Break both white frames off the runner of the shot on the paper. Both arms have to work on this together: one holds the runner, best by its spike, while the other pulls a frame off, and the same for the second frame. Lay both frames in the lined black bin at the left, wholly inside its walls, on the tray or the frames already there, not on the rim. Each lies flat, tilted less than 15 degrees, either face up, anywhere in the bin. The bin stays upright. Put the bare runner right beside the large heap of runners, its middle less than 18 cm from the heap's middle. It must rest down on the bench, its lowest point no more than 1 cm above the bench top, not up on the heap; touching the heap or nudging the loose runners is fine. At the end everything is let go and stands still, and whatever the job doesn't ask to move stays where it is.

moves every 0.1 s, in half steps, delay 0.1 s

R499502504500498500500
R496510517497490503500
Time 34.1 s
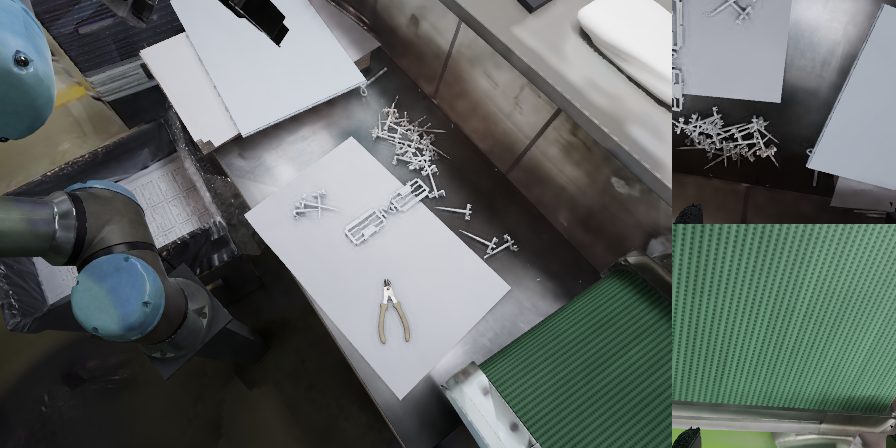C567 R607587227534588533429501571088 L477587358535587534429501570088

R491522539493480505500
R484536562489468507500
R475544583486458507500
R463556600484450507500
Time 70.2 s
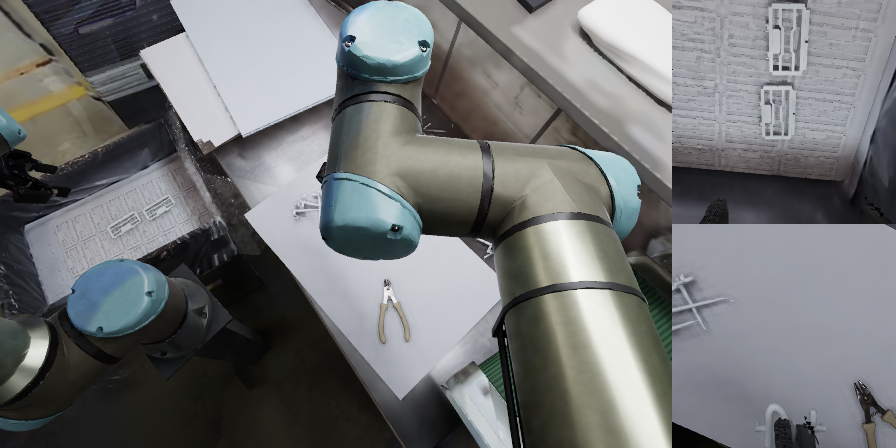C567 R509635313499600500590500457004 L351682353540587530439500580066

R524610661
R529646681
R530670679
R528676657
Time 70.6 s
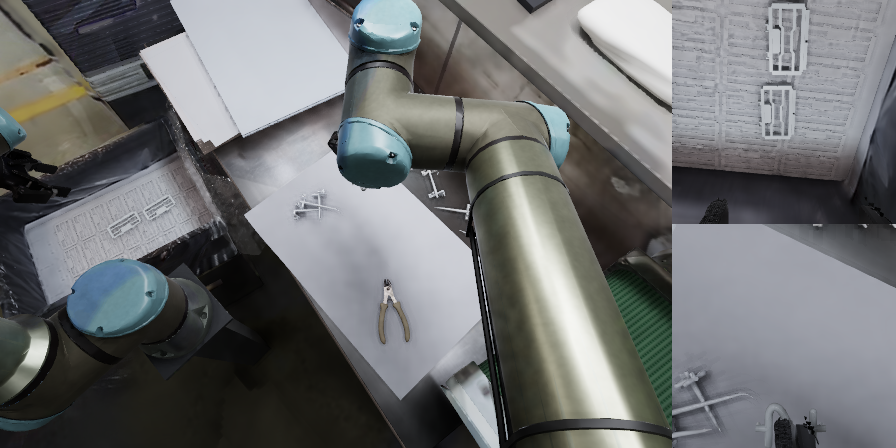C567 R514658345499600500590501457004 L351682353540587530439500580066

R522658620
R514610574
R507554532
R502516507
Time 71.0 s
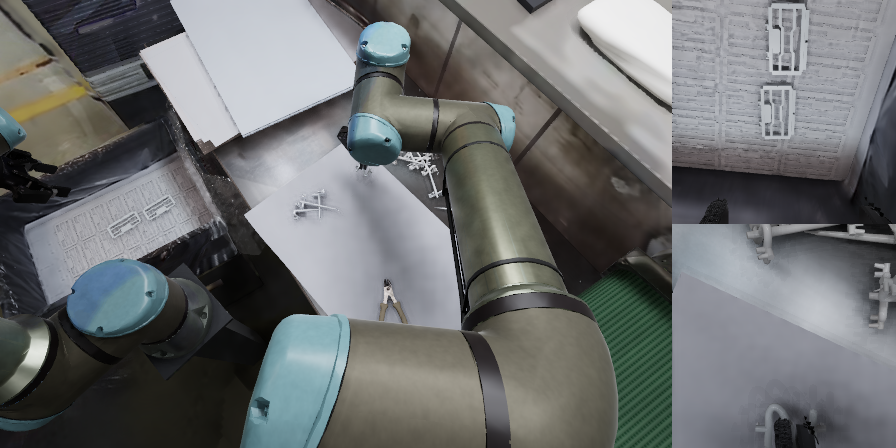C567 R517679361499600500590500457004 L351682353540587530439500580066

R500504500
R500504500
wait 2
R500510500
R500516500
R500516500
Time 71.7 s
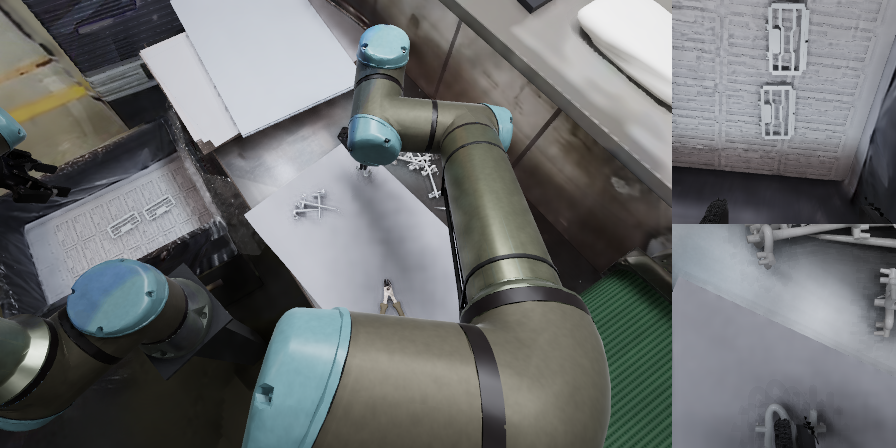C567 R517681361499600500590500457004 L351682353540587530439500580066

R500514497
R500510497
R500508497
R500506500500500500527
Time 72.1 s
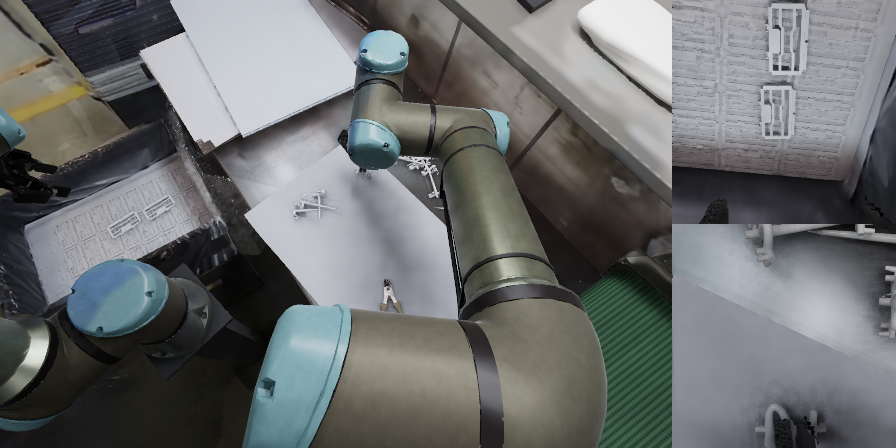C567 R517682361499600500590500457004 L351682353540587530439500580066

R500504500500500500527
R500504500500500500526
R500502497498500499512
R500482497
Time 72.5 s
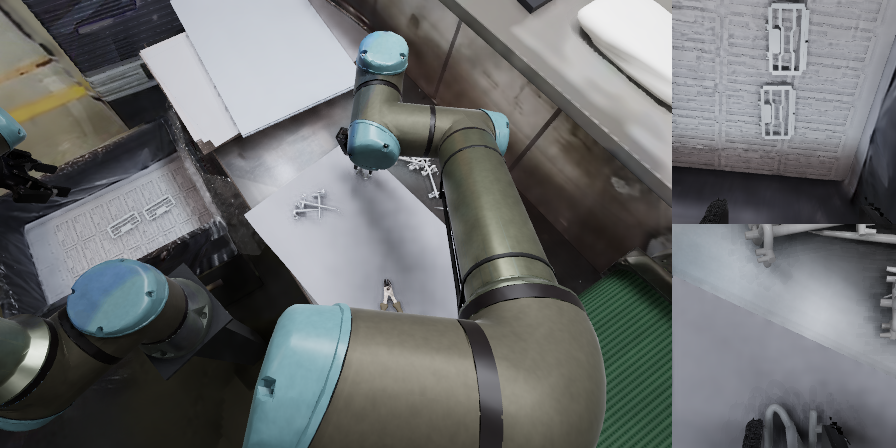C567 R518683361500600500590500457031 L351682353540587530439500580066

R498462499
R499422502
R499396504
R500382503
